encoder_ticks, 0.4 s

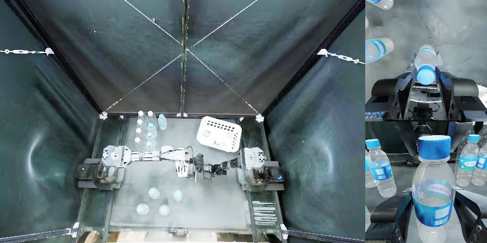R joints -3 21 48 -1 -68 0, 13 18 118, 2 100 -2, 100 -2 1, 48. L joints 2 24 -26 -1 93 -2, 12 8 190, 0 2 -100, 100 6 0, 28. Camera -230 13 1252, 45 -1 -90, 1 -100 2
2010,2285,2594,2039,1269,2045,48,2073,2320,1754,2034,3107,2023,28

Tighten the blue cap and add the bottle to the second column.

2010,2284,2594,2038,1268,2045,28,2070,2319,1747,2037,3106,2234,15
